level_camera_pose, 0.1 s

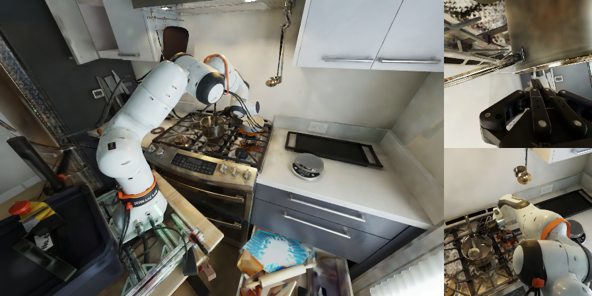R -61 470 1061, -75 34 56, -64 -18 -75, 3. Camera 648, -1 59 81, 100 2 0
R485617515425534556436482425003

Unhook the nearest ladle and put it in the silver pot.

R485617516425534557435483426024
